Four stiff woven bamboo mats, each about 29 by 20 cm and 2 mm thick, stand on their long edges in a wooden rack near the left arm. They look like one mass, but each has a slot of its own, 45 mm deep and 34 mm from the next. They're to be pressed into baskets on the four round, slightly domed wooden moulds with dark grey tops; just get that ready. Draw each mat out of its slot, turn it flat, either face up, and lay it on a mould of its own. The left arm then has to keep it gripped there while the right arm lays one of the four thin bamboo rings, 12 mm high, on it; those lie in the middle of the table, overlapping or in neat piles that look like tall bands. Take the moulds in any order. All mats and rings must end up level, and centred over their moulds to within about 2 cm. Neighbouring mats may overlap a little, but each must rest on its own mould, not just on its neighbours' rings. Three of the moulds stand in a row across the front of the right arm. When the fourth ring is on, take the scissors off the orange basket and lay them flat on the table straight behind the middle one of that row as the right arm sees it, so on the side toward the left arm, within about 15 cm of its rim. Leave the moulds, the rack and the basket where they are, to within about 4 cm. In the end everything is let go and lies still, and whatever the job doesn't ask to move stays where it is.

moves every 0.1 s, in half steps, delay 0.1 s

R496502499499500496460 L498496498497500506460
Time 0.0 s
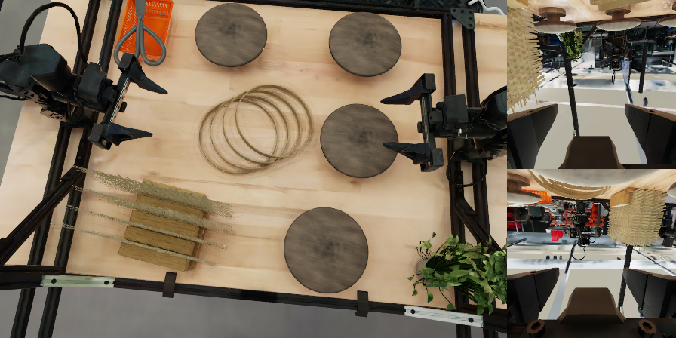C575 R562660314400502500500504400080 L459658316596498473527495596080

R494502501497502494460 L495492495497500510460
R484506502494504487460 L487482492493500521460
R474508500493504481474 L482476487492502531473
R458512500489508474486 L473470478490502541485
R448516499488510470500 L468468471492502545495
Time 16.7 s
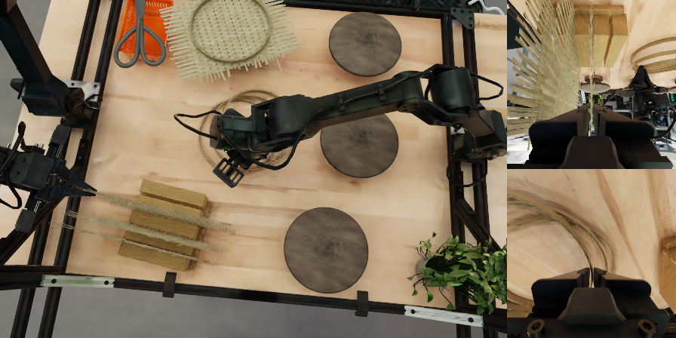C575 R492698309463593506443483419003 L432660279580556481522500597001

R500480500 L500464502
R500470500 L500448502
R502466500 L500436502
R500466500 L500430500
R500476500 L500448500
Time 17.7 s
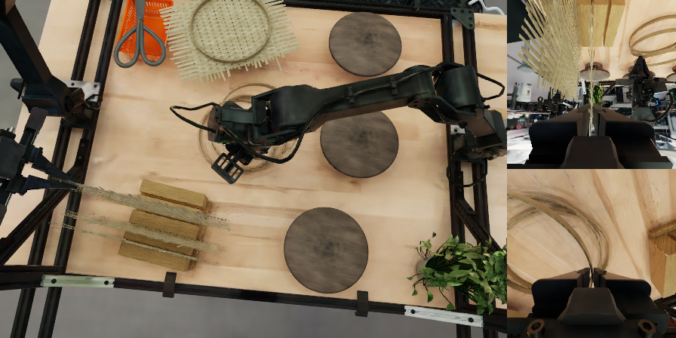C575 R492689309463593506443483420003 L432643279580557481523500597001

R505488505504496501499 L511500506504500499500
R513478508508492499499 L521498511506498497500
R533456527516484498499 L547496527519496493500
R551440541523480495499 L566494537528494490500
R574436565515484494499 L583496554536492491500
R590442579507488491499 L592496563538490491500
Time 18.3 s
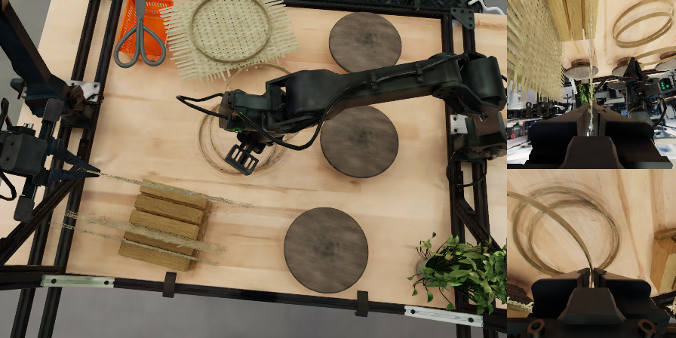C575 R499679315464592512452493412003 L442643285583555493519485597001

R603456585497498492499 L595500570539490493500
R608462581491504493499 L593504569539490493500
R610466580491508495499 L591510569537492495500
R612462580492510497499 L592512567535494497500
R607464575494512499499 L592514567533496498500
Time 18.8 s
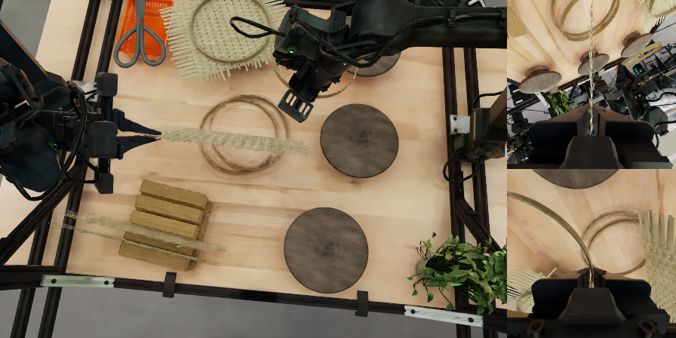C575 R522668334469595508452492413003 L463643300585550515510456589001

R601466572494512501499 L592516567535498499500
R583474560496510501499 L593520569536500499500
R566480547498508502499 L593520569537500497500
R543488528 L593520571536504499500
R528492518498504502499 L593520573538504499500
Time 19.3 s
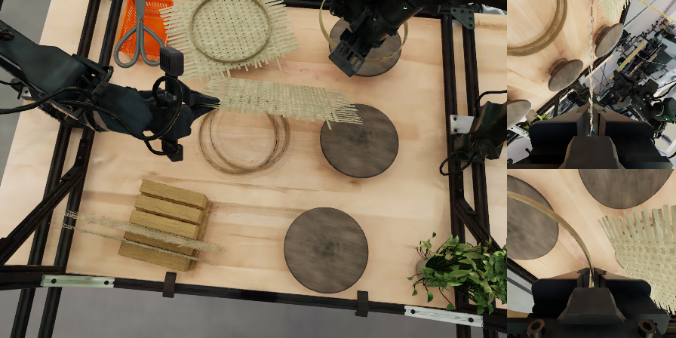C575 R546659351469595508443488419003 L489648320585542531509430571001

R511496506 L593524575540504501500
R504498503 L593526575542506502500
L594530580540506503500
L596532580540506503500
L596536580538504503500
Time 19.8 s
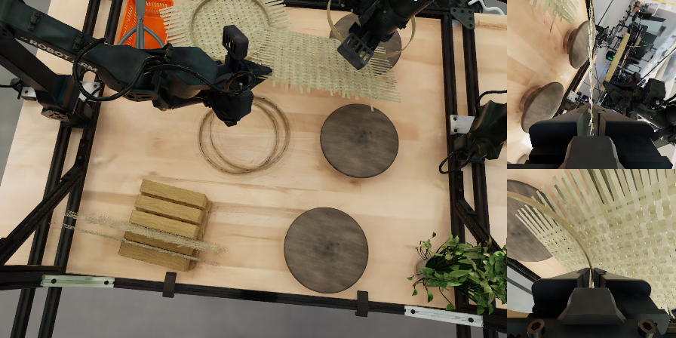C575 R548659353468595507442487419003 L510655337586533539514412546001

L596538580538502503500
L591540575532502504500
L583540572528500504500
L567534558520500501500
L552530548516500500500
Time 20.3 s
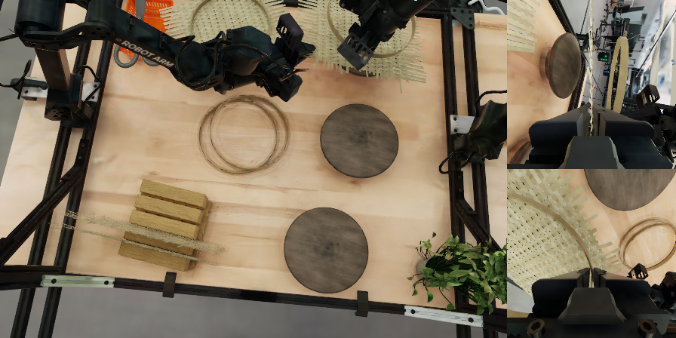C575 R548659353468595507442487420003 L534666358586524545519403517001

L534520529510500499500
L520512519506500501500
L509506507
L504500503
hold
